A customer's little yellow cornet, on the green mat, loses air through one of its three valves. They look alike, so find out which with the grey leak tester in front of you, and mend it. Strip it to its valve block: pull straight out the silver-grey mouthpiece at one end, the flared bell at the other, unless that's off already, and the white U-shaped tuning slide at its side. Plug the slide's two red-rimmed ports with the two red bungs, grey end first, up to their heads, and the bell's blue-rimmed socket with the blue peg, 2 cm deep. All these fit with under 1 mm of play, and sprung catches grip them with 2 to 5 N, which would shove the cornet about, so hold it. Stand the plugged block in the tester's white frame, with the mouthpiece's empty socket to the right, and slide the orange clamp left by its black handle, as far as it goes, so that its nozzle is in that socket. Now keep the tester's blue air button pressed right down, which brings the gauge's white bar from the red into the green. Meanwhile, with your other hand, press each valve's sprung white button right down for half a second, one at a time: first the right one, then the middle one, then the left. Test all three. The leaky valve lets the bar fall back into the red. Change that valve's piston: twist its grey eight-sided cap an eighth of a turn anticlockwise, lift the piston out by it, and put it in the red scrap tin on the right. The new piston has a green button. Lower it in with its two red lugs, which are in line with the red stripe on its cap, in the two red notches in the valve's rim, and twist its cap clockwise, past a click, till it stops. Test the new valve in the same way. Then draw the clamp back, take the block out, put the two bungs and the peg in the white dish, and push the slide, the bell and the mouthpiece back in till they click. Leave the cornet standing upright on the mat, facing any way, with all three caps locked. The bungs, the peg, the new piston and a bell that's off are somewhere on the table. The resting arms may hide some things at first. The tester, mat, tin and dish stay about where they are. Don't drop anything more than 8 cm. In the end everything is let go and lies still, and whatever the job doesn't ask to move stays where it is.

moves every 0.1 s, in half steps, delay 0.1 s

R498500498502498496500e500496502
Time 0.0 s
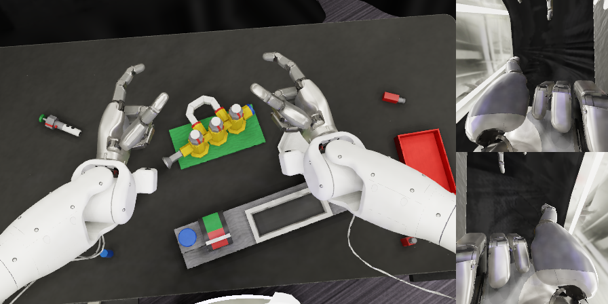C576 R517678333408481535481443420095e609644250 L470684327580487559455552572095e406643226

R493496493507490489500e501484506
R489494489514482477500e503468512
R491498487519476466500e505454516
R499506486522472456500e507442515
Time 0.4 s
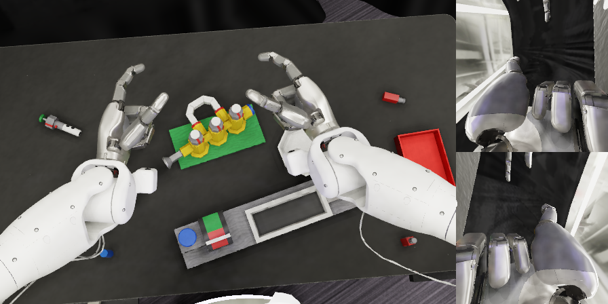C576 R515677330402495521483454413095e609638252 L470684327580487559455552572095e406643226

R515514487525470448500e507432513
R539520491523470442500e509426507
R564526498522474436500e512422499
R588530508522478434500e513424493
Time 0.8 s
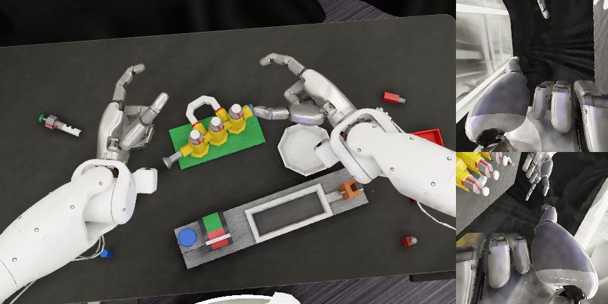C576 R521682328405531503488474404095e611625254 L470684327580487559455552572095e406643226

R607526513520484433500e513428487
R619518516518490437500e514432483
R621510519513494445500e512442481
R609504516510498455500e510454481
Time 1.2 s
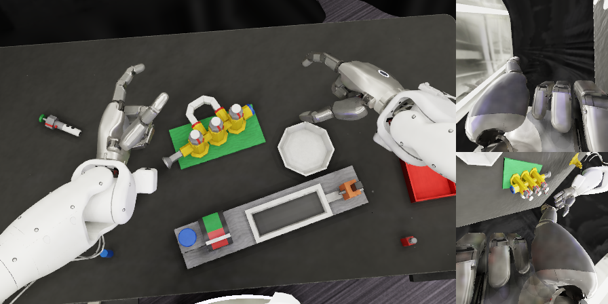C576 R548688331436577501492495400095e614609251 L470684327580487559455552572095e406643226

R585498512507500466500e507466485
R550498506504500480500e505482490
R518498504503500492500e502494496
hold
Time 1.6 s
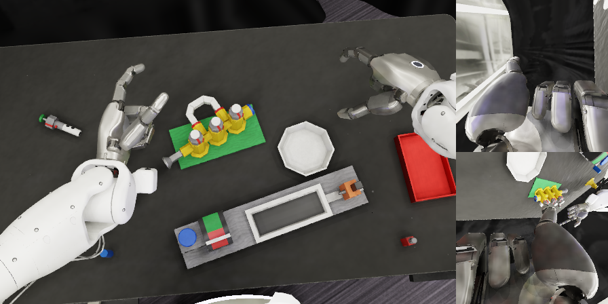C576 R560688333449586504491500400095e615604248 L470684327580487559455552572095e406643226

hold
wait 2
R492500503e493498505
R469502511498500496500e476492520
R438504519499502490500e450484538
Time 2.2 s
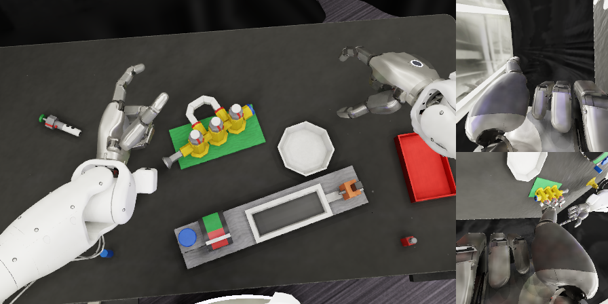C576 R558688334451587504491500400095e611602251 L470684327580487559455552572095e406643226

R408506520499504486500e428478548
R386510514497504484500e405478554
R371518503498502482500e389480552
R363526488498504480500e376484545
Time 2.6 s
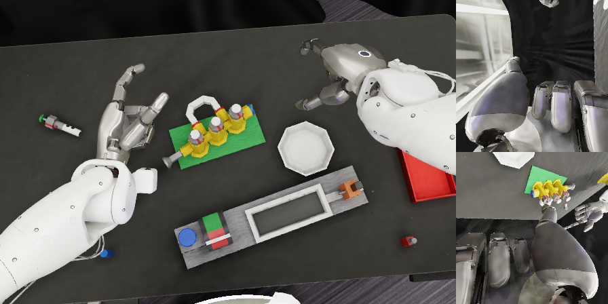C576 R534690337462592505487500401095e592598260 L470684327580487559455552572095e406643226

R362530472496504480500e371490533
R369534456496502482500e374496521
R386536446497504484500e383500510
R408534446499504484500e400502501
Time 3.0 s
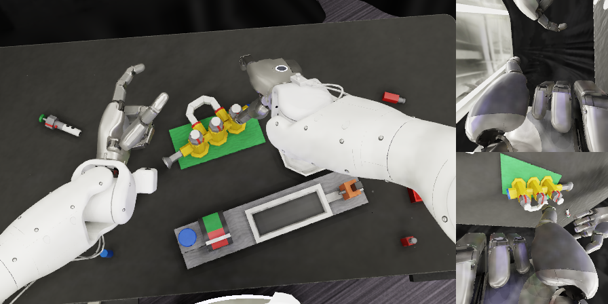C576 R507697329476597503483499401095e568597266 L470684327580487559455552572095e406643226

R432526454499502488500e426504496
R460516470499500494500e458504496
R487506489e486502499
hold
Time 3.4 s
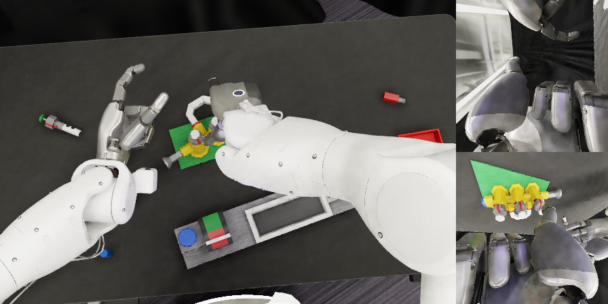C576 R497701322482598503482500402095e556597266 L470684327580487559455552572095e406643226

hold
hold
hold
R500500500500500500460
R500500500500500500460
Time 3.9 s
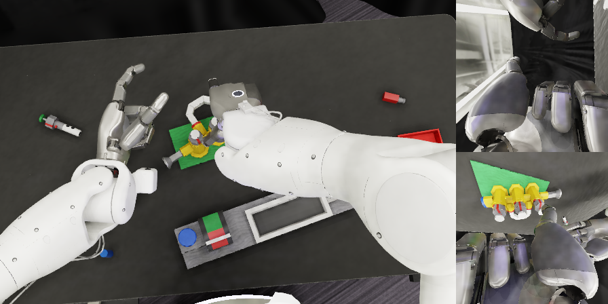C576 R497701322482598503482500402069e555597265 L470684327580487559455552572095e406643226

R500500500500500500477
R500500500500500500492
hold
hold
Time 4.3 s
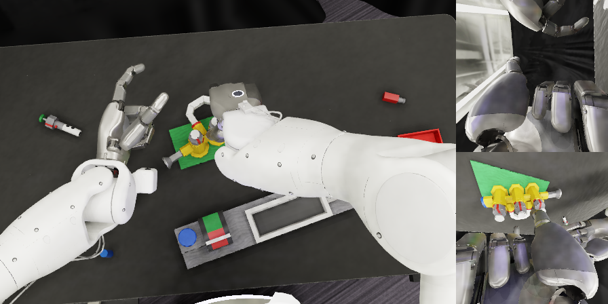C576 R497701322482598503482500402045e555598266 L470684327580487559455552572095e406643226

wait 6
R500520500e498516504
R502558500e495546512
R504564498e495552512
R502532496e497524506
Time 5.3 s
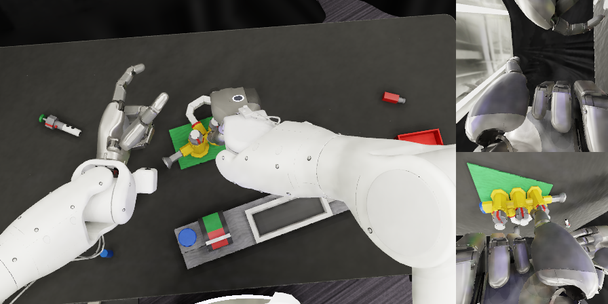C576 R498710322482598503482500402045e555603267 L470684327580487559455552572095e406643226

R500506500
hold
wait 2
R500504500
R500506500
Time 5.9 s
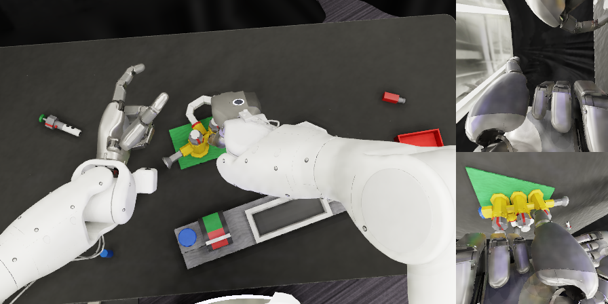C576 R498711322482598503482500402045e555605268 L470684327580487559455552572095e406643226

R500508500
R500508500
R500506500
R500506500
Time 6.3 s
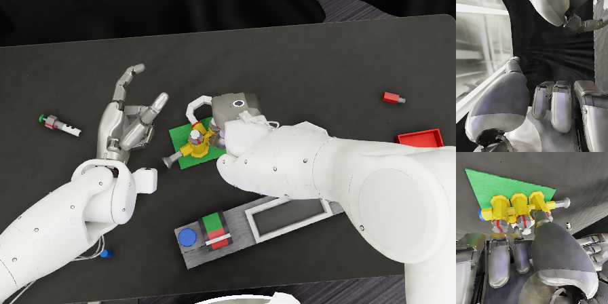C576 R498713322482598503482500402045e554607268 L470684327580487559455552572095e406643226

R498508500
R498508500
R500508500
R500506500
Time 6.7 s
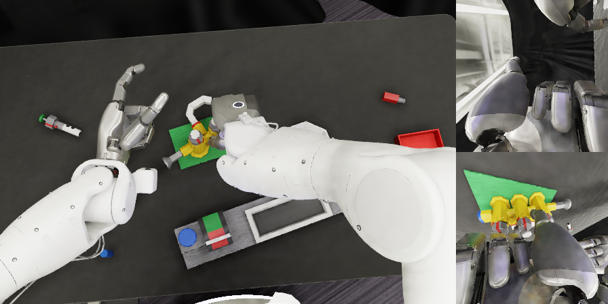C576 R498715322482598503482500402045e554608268 L470684327580487559455552572095e406643226

R500506500
R500508500
R500508500
R498506500
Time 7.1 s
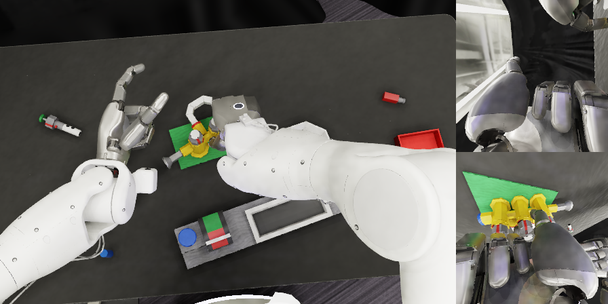C576 R498716322482598503482500402045e554609268 L470684327580487559455552572095e406643226

R498506500
R500508502
R500504502
hold
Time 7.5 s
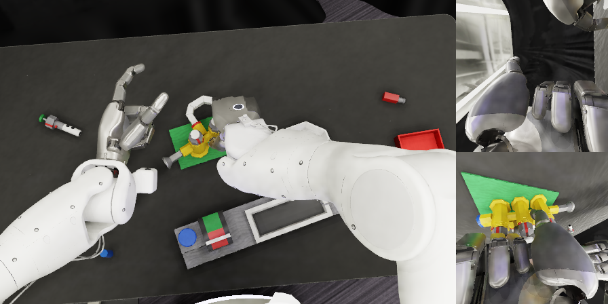C576 R498717322482598503482500402045e553610268 L470684327580487559455552572095e406643226

hold
hold
R500500500500498500460
R500500500500498500460
R500500500500500500474
